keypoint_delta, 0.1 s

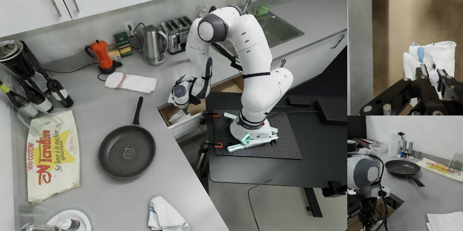R 77 1067 763, 13 94 31, 45 22 -87, 11. Camera 1218, 0 83 56, 100 0 0

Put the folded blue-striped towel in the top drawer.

R497512502491491518481491538
